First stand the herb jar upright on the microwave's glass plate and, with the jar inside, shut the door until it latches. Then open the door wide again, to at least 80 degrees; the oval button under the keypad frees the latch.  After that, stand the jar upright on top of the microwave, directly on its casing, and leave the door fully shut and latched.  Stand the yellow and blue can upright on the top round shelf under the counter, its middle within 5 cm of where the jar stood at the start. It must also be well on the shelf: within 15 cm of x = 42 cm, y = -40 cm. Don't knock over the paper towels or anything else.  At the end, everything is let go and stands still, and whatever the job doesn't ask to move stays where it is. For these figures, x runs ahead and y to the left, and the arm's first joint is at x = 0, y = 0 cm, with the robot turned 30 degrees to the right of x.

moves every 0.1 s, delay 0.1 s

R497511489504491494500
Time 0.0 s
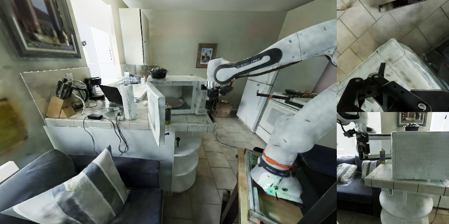C524 R576585436511599498432506427086e652491354

R494521478507483487500
R491531469511474481500
R488537465514469478500
R487541469515468477500
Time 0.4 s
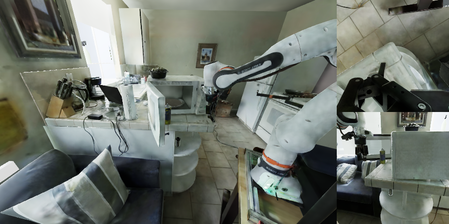C524 R575591429523597507446518418086e651491353

R487542473516468477500
R487543479515468477500
R485544483515468477500
R483546488515468477500
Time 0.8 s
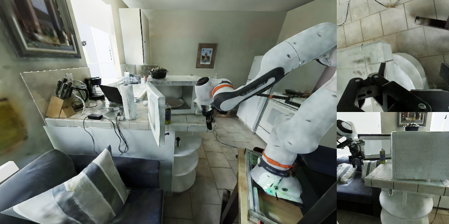C524 R571603420539587531483540410086e644491355

R481548492515469477500
R479551496514469477494
R478553499514469476494
R477554503514469476492
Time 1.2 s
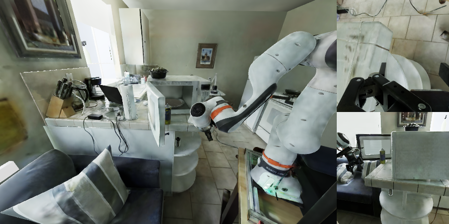C524 R567616416542570557524552418082e629491360

R476554506514469476500
R473554508515470476495
R471555510515470476500
R470556510516470476495
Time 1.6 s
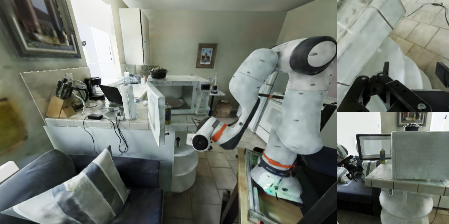C524 R562631417534552579562551440074e608498368

R470558511516469477500
R471559511516469477495
R471559512516469478500
R471558512517469478495
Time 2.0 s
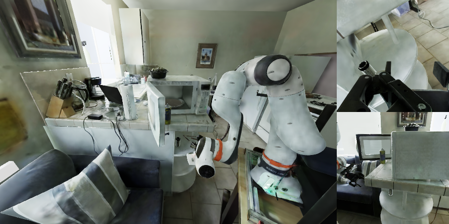C524 R555647419515534593588539472069e587512373

R471557512517469477500
R471555513517468476495
R471552515517468476500
R469548528516469480500
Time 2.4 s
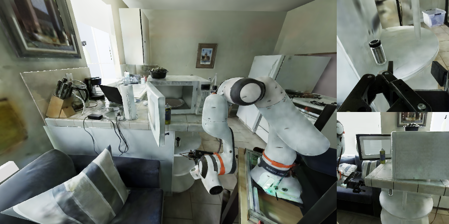C524 R549664422490520598598519507063e571531373

R467544540516471485500
R467534556514476491500
R467526567512480496500
R469517565509485499500
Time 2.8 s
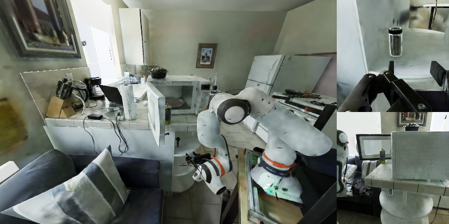C524 R541676433465510593593503535062e563548372

R470512559507488501500
R475509544503493502500
R479508533501496502500
R485507520
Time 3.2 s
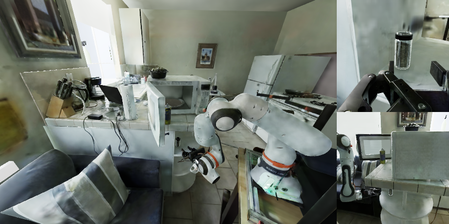C524 R534679450454503589589498546062e562556376

R490506511
R494506505
R496505503
R497505503
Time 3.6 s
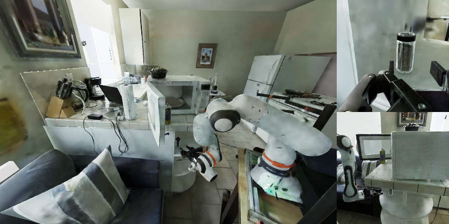C524 R532679453454502589589499546062e562558377

R496504503
R496504503
R496503503
R497504503
R497504503
R497504503
R497503503
R497503503
R497503503
R498503503
R498502503
R499502503
R499502503
R499502503
R499502503
R499502503
R499502503
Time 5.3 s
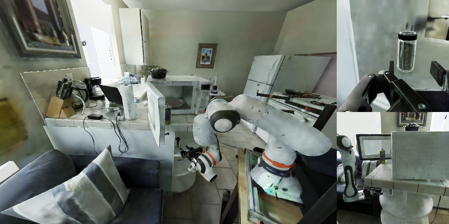C524 R531680453453503588588499547062e562558377

R499502503
R500501502
hold
hold
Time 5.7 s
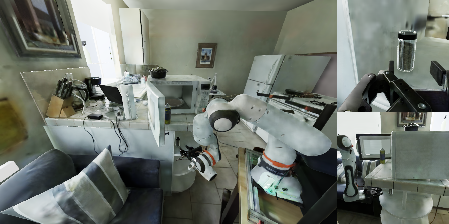C524 R531680454453503588588499547062e562558378

hold
R493499514
R487496528
R482495540
R481495546
R480498544
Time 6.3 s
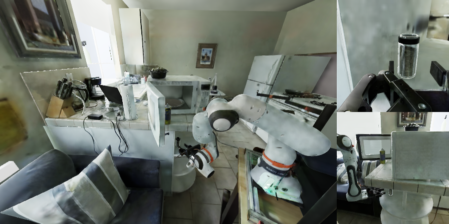C524 R528679461452503588588500548062e562558380

R480501540
R481503532
R482505527
R486505516
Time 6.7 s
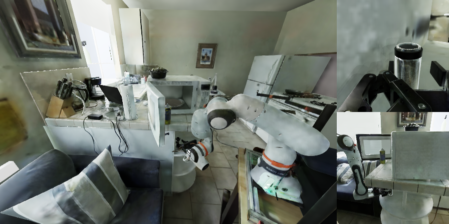C524 R523678474453504588588502547062e564559385

R490505508501500497500
R494504501501500497460
R496502499501500497460
R497501498501500497460
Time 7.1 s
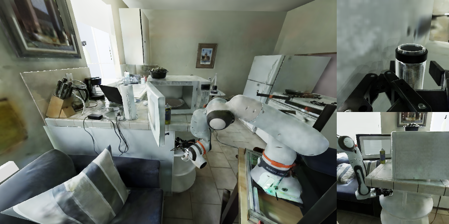C524 R521679477453504588588502547054e564561387

R497501498501500497460
R497501498501500497460
R497501498501500497460
R497501498501500497460
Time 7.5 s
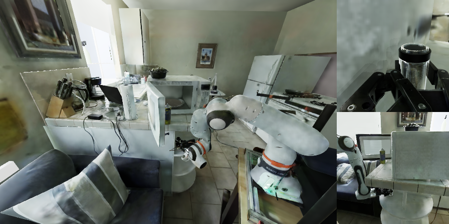C524 R521679477453504588588502547044e564561387

R497501498501500497490
R497501498
R498501498
R499501498
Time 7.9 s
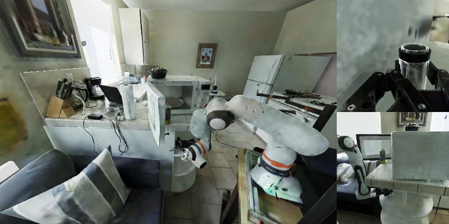C524 R520679477453504588588500547044e564561387

R505492487
R511483477
R523479453
R535475433
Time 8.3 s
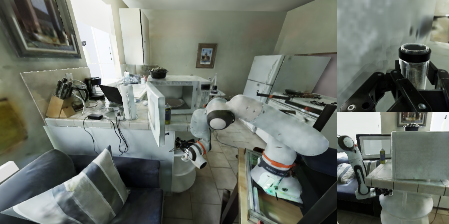C524 R521679475452505588588499548044e564560386

R541472418501504502490
R542470411502507503490
R539468410502509504490
R535467412503511504490
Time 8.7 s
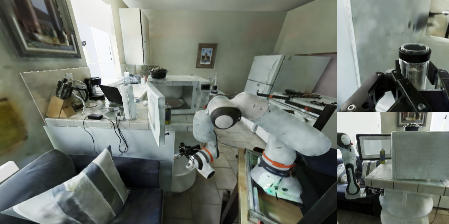C524 R529679452455508589589498545044e562554377

R532456419504512504490
R529447425504513503490
R523425445504510502490
R518407463504506501490
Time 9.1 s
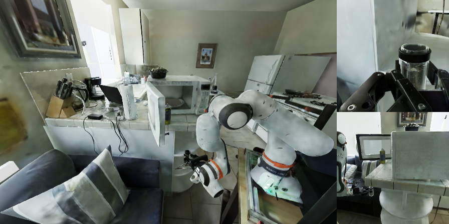C524 R537674425465508593594500535044e563547365

R514390485504503501490
R513381499504502501490
R514378505504502502490
R516381506502502501490
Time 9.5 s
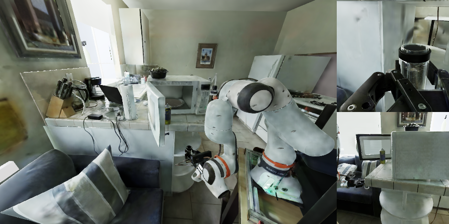C524 R536650417466505594594499534044e573527361

R517385504
R518387504
R519388504
R520389504500501501490
